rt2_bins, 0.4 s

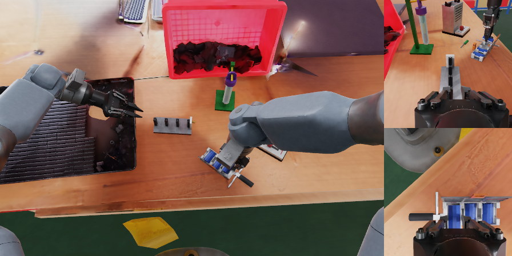R 409 -145 53, -3 2 -100, 66 75 0, 26. L 593 149 110, -9 -82 -57, -99 11 0, 21. Camera 155 0 901, 43 -3 -90, -5 -100 1

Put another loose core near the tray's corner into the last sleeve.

0 128 127 114 128 128 128 255 128 128 128 128 128 128 201
